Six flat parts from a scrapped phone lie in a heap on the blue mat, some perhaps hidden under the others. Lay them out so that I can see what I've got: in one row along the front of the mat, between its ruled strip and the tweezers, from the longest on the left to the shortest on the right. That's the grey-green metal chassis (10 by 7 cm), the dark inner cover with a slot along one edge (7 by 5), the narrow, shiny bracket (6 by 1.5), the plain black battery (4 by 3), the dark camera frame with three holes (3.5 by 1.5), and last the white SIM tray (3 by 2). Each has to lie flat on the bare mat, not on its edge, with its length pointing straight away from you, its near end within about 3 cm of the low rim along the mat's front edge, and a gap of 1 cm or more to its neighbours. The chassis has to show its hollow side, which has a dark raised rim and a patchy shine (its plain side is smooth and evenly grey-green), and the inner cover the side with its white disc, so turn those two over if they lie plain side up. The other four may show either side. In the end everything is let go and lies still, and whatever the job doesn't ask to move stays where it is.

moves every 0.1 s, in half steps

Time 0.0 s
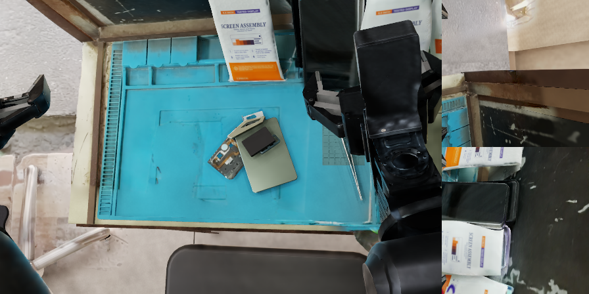C572 R507644305490560580599500513107e522638195 L391645310510557582599501487107e375639198

R490506495489496497460
R479512492477490494460
R468504497476488490460
R471516487465488485476e636464625
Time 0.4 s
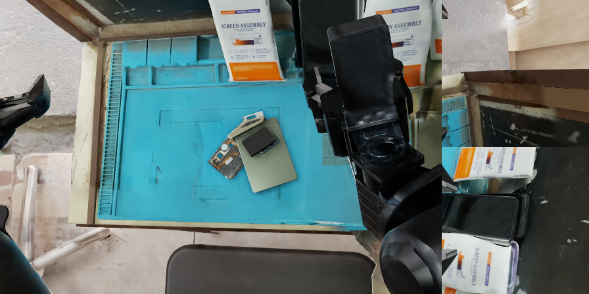C572 R501648304487567573598499518062e528638203 L391645310510557582599501487107e375639198

R462518478456484484489e655440641
R458520470449480481500e664418657
R464528462441480475500e654402666
R473540458435482471500e644378675
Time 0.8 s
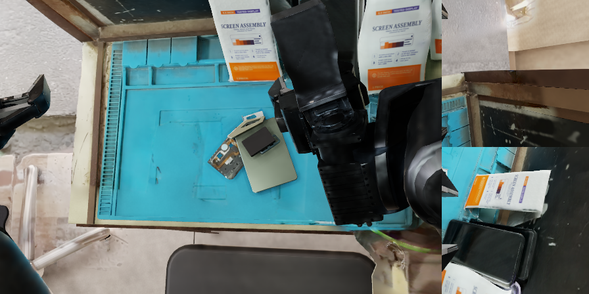C572 R488649301481580558595501530055e545630221 L391645310510557582599501487107e375639198

R482546459437482468500e617366675
R490542474449484467500e569376655
R482528488461486474500e521404631
R470516496472484481500
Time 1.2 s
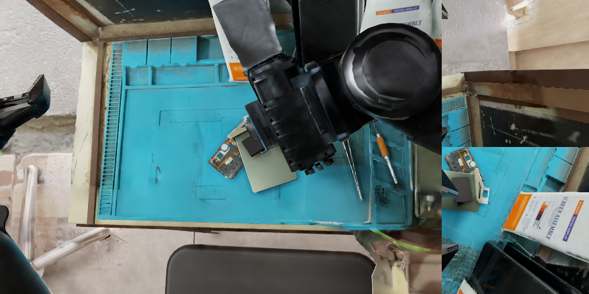C572 R482658293491597523591499540055e556611249 L391645310510557582599501487107e375639198

R463514496473484487500
R459514493474486489500
R475508501485492492500e473460560
R480510502490492493500e476470546
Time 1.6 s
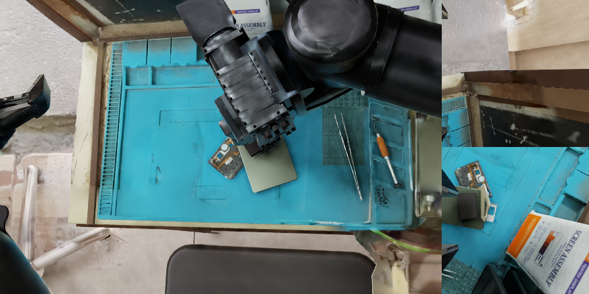C572 R476661291496600506588501548055e550604263 L391645310510557582599501487107e375639198

R480516497486492494500
R477518494486492496500
R482514495488494495500
R486510496491496496500e482468532
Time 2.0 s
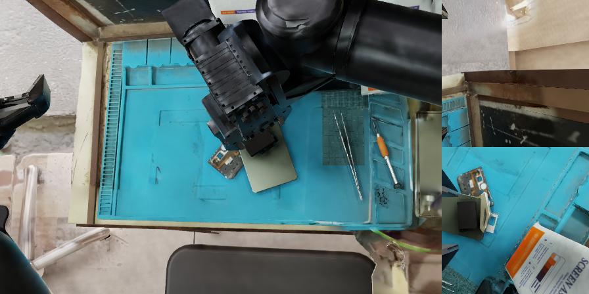C572 R472664289499600495586503551055e545602269 L391645310510557582599501487107e375639198

R487508499493496498500e485460535
R495504506494494495500
R492506500493496496500
R491508498491496496500
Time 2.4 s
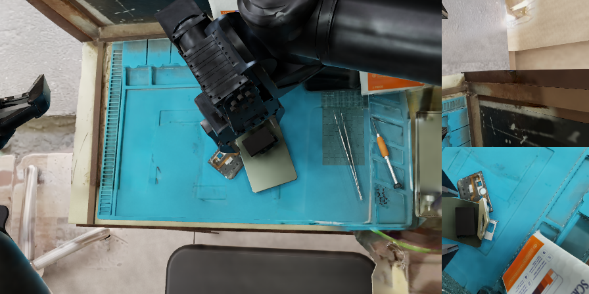C572 R470666289501599490584504553055e541597274 L391645310510557582599501487107e375639198

R491506496491494496500e477464529
R492506500495496497500e480456531
R500498508
R502498506
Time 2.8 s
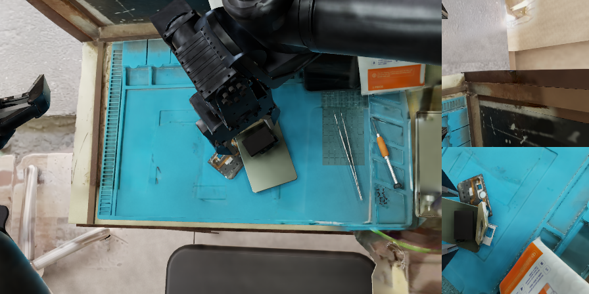C572 R469667289503599486583505555055e539593278 L391645310510557582599501487107e375639198

hold
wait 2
R506520498502502499500
R512540497504502501500
R510544491
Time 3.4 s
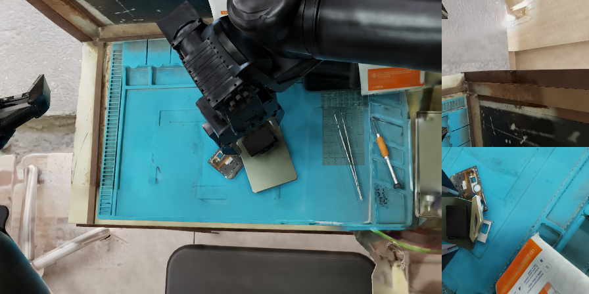C572 R470672289503599489584504555055e539594277 L391645310510557582599501487107e375639198

R504536491e500502500
R501526496e497494505
R504518501
R501510502
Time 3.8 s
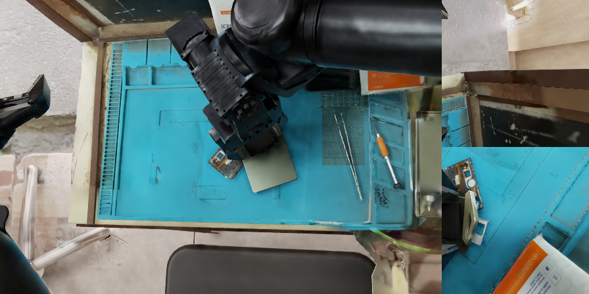C572 R470676289503599489584504554055e539595277 L391645310510557582599501487107e375639198

R499506498
R499504496500500500479
R501504498500500500479
R501502496500500500486
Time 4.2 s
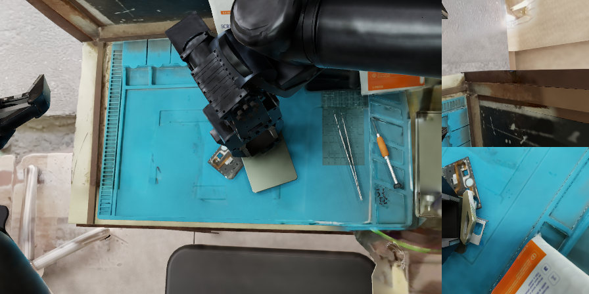C572 R470677289503599489584504554041e539595277 L391645310510557582599501487107e375639198

R501502496498500501493
R501502498500500500493
R502502499500500500493
R502490499
R502478499
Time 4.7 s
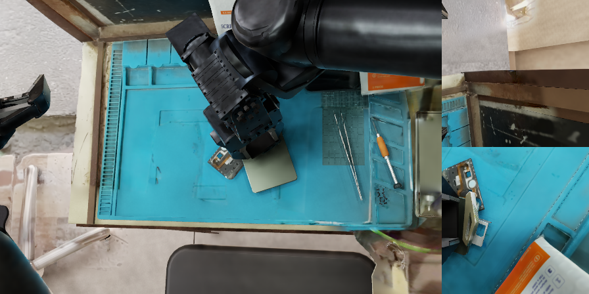C572 R470676288502599488584504554041e539594277 L391645310510557582599501487107e375639198

R501458502
R500444506e510454512
R498462509e505462511
R501484512
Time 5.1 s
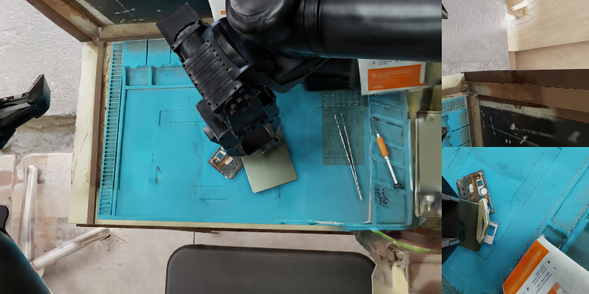C572 R470669288503599488584504555041e540589278 L391645310510557582599501487107e375639198

R502496506
R501496504
R499496504
R499496502
hold
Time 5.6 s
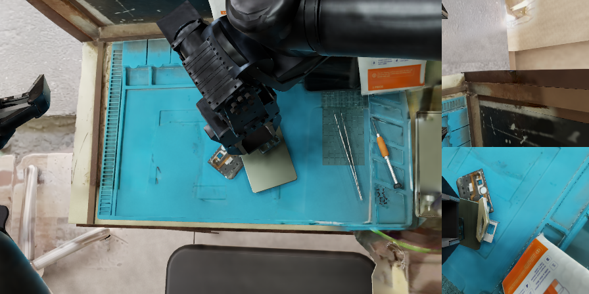C572 R470668288503599489584504555041e540589279 L391645310510557582599501487107e375639198

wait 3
R493500504501486502490
R485500506502474501490
R473498514505466503504
R465498516505462503500
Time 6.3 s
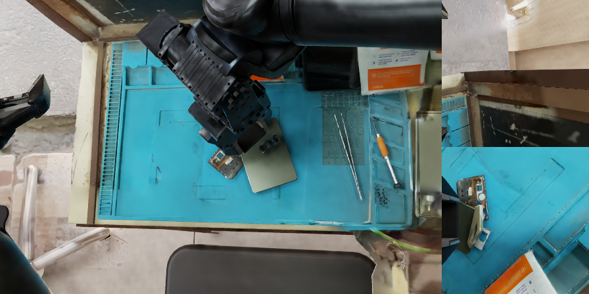C572 R467669290503600491571504570041e534589281 L391645310510557582599501487107e375639198

R462498519505462503490
R461500517506460505490
R461502515504460505504
R462504511503462503500
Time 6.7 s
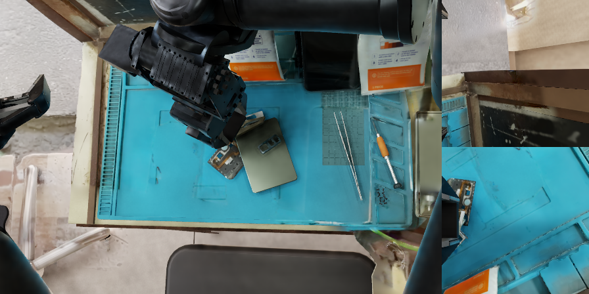C572 R460669293503600495548503588041e524589285 L391645310510557582599501487107e375639198

R462506511503462503490e448496513
R459506510501460504490e453496511
R463502515505460503504
R457502510504460505500
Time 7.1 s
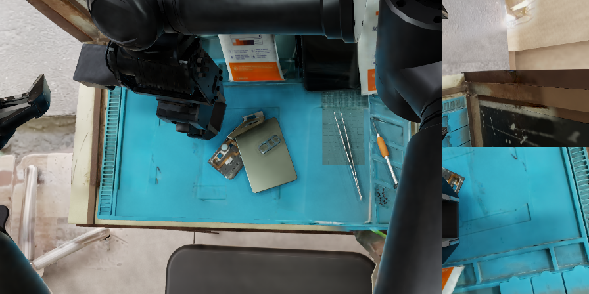C572 R453670297502600499521501598041e515589287 L391645310510557582599501487107e375639198

R463514500502464506490
R473518499503468503490
R490514501502480501504e489454513
R501512502502492499500e491458511
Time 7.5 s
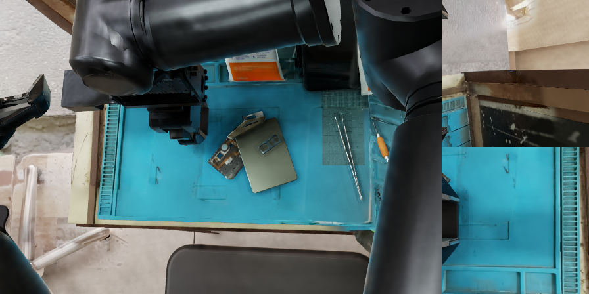C572 R448674296499600499503501600041e512586288 L391645310510557582599501487107e375639198

R507514510503498497490
R504516505
R500512500502500499504
R499512498e491482505
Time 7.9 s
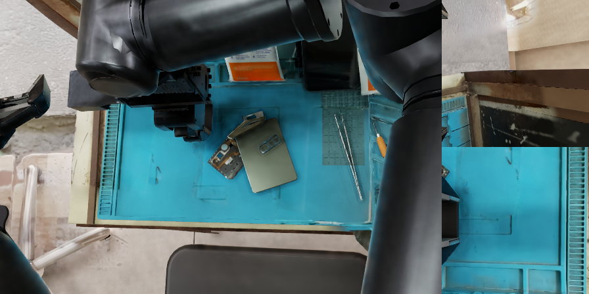C572 R449676297499600500503500600041e511584289 L391645310510557582599501487107e375639198

R499514496500500500490e489478505
R505510511
R502508506501500498504
R501508502
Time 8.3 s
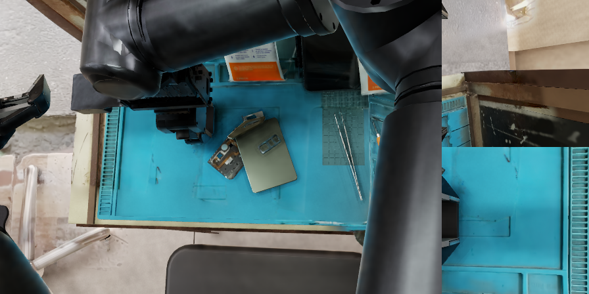C572 R449678297500600500503500600041e510582289 L391645310510557582599501487107e375639198

R500506500500500500490
R500506500
R499504498500500500514
R501504498498500501510e498492501
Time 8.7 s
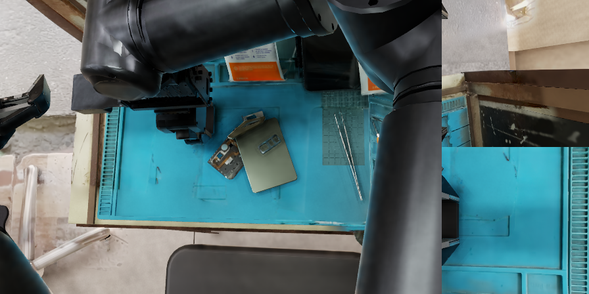C572 R449679297500600500503500600046e509582289 L391645310510557582599501487107e375639198

R501504498498500501507e499492502
R503500503
hold
hold
hold
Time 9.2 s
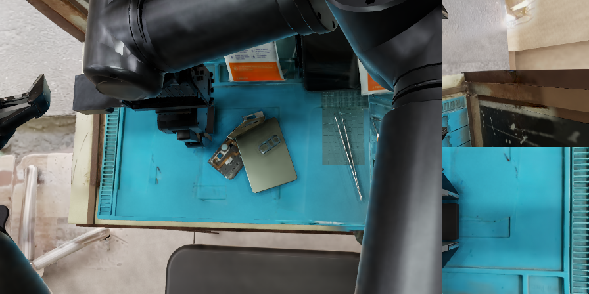C572 R449679297500600500503500600050e509581289 L391645310510557582599501487107e375639198

hold
hold
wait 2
R500486500
R500472500
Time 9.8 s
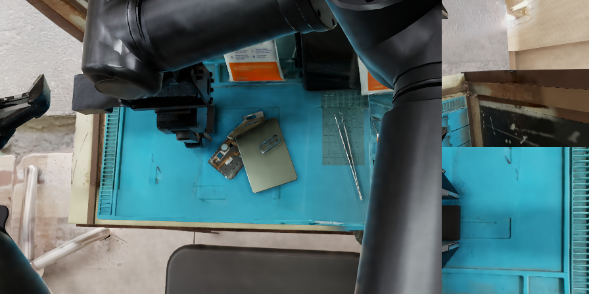C572 R449677297500600499503501600050e510580289 L391645310510557582599501487107e375639198

R506456500502512501500
R518448497501526502500
R527468494499534504500
R537490491499538504500e552494493
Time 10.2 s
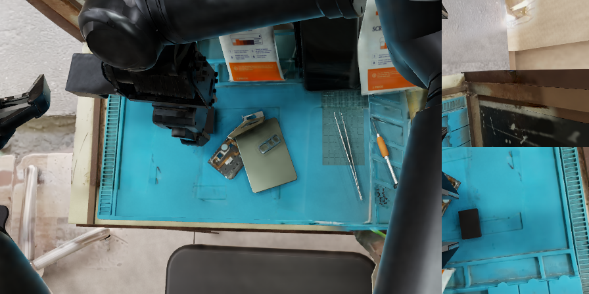C572 R452669295498600499521501598050e517579289 L391645310510557582599501487107e375639198

R544500485497538503500e555490490
R550496492500538500500
R547496491498538501500
R546498487498538501500
